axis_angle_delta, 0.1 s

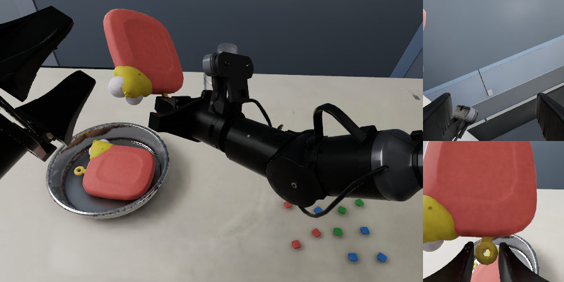R 343 70 221, 63 75 -21, 62 -65 -45, 21. L 222 135 368, 83 -48 27, -38 -14 91, 79. Camera 0 7 509, 68 -2 -73, 3 -100 4

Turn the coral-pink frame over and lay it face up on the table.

right position: -2.4 -1.4 3.0; rotation: 1.00 0.05 0.04 12.5; gripper: 0.0
left position: -0.5 -1.8 -1.3; rotation: -0.72 0.60 -0.34 12.2; gripper: 7.4
